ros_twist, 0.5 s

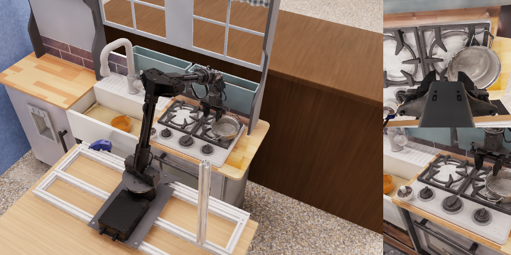R 336 -68 75, -1 -1 -100, -9 -100 1, 38. Camera -512 -405 905, 64 31 -70, 45 -89 1

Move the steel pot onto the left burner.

twist: {linear: {x: 0.003, y: -0.004, z: -0.075}, angular: {x: 0.00, y: 0.00, z: 0.00}}
gripper: {position: 0.037}
